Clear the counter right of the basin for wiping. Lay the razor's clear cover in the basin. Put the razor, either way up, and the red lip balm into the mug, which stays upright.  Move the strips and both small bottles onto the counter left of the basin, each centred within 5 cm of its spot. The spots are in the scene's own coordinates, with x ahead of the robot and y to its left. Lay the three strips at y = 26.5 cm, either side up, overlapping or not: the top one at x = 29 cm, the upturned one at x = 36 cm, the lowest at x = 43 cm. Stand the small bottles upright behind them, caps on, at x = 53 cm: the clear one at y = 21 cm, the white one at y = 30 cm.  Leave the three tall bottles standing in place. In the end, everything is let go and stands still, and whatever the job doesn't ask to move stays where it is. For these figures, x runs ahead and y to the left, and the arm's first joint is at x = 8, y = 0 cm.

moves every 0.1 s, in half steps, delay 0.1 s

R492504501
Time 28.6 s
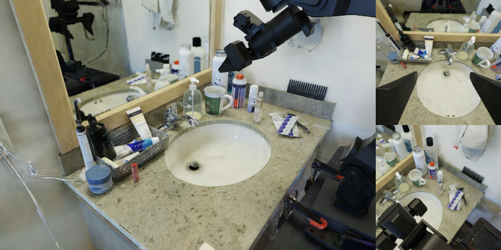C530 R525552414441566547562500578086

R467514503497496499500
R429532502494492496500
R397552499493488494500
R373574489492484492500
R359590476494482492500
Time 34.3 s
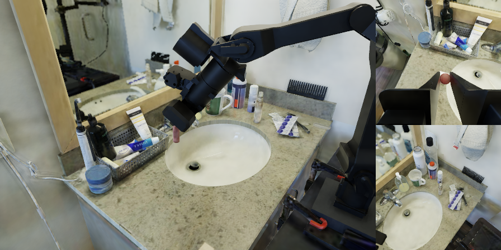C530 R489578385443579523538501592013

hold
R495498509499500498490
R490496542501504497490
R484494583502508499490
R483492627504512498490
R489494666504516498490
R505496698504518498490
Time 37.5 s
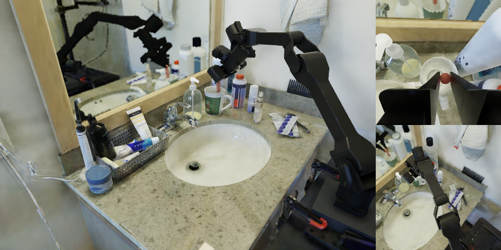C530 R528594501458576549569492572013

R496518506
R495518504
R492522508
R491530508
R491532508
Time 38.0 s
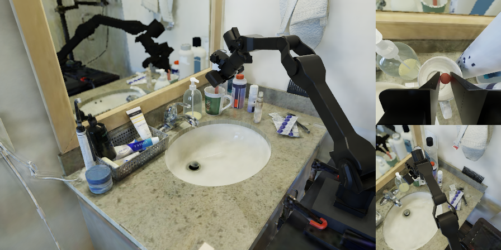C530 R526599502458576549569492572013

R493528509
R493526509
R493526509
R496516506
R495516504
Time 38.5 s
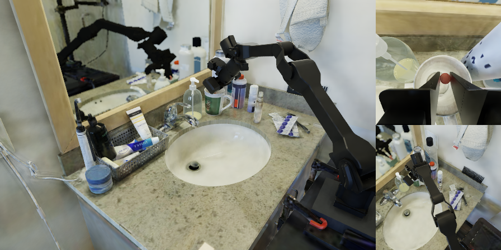C530 R524605504459577549569492572013

R496518506
R498514505500502500514
R501506502500500500508
R501500502501500502507
R503500501500500500495
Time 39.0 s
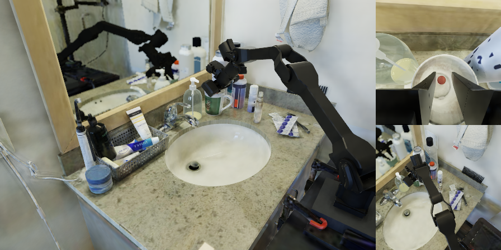C530 R523608504458577549569492572021

hold
hold
hold
hold
R510486487
R521468473
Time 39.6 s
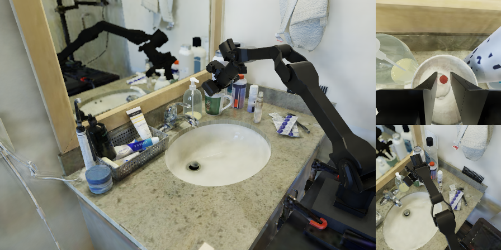C530 R524608503459577549569492571020

R539452453500500500508
R549438442500500500508
R555440435500500500512
R556442432502500499507
R555446431500500500512
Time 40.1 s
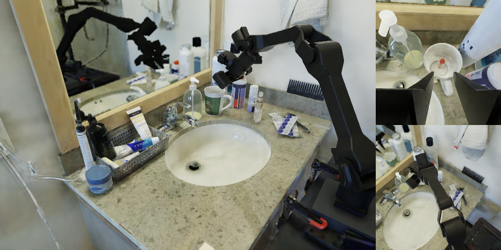C530 R536593490459577549570492571037

R555444431500500500506
R555440431500500500512
R558446432499500498507
R556444432499500498512
R555442431500500500506
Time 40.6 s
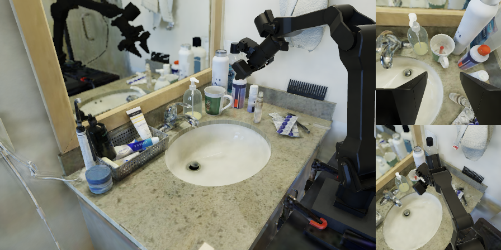C530 R548579475459577549570492571054

R532466458
R510488487
hold
hold
hold
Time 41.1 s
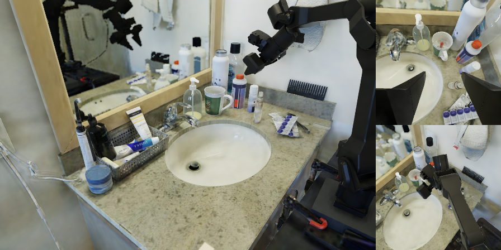C530 R554573468459576549570492571059

hold
R504502500498502501500
R507514501494508501500
R516528502490520502500
R525544502484530503500
R533554501480538504500
R539562499478546505500
R546570495476552504500
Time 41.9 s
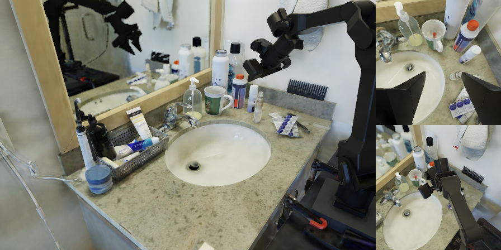C530 R559582468468581548584501554059

R549574492476556504500
R554574488477560503500
R554574483479562502500
R557572480483564501500
R558570477485562500500
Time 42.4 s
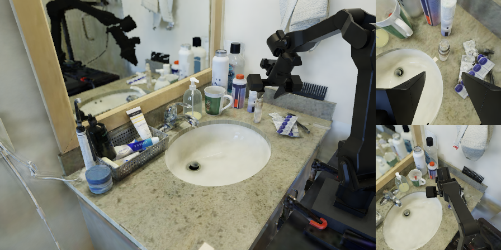C530 R573602464493591542600508499059

R554564474488560498500
R549556472490556498500
R546550471493550499500
R542542476497544497500
R533534479498536496500
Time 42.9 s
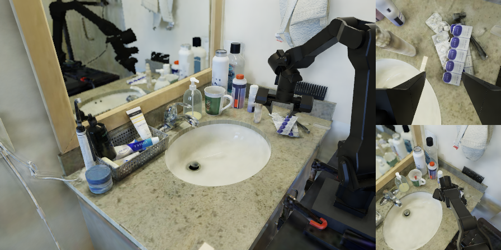C530 R584614458512593534590504457059

R523522483498526496500
R512514488499514498500
R505504496
hold
hold
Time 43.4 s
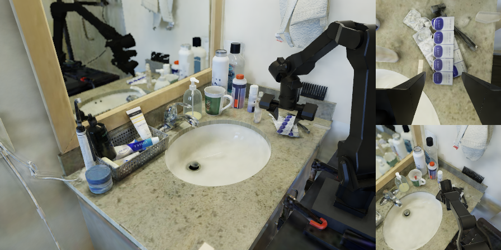C530 R588618455520593531583501444059

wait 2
R504510505
R506522508
R508528509
R507530510
R507528510
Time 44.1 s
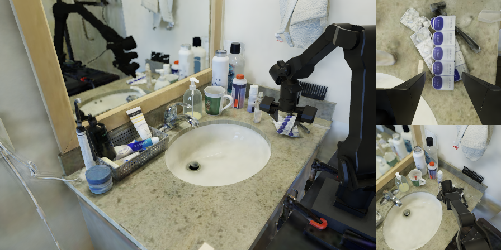C530 R590622457520593532583502444059

R507530510498502501500
R506528508
R505520507
R502514506
R501508502500500500471
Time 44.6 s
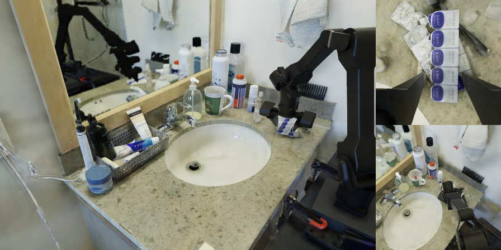C530 R591628459520593531582502443059

R501502502500500500471
R500502500500500500486
R502502499500500500491
R499500498500500500491
R499502498499500498491
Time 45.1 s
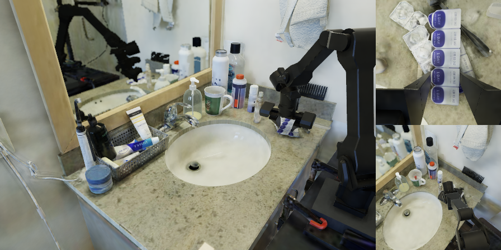C530 R591628459520593531582502443041

R499476494
R499454487
R503440471
R502436458
R502442445
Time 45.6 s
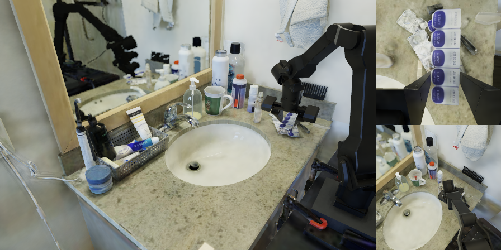C530 R591619455520593531582501443041

R504448437
R503472462
R503492488
hold
hold
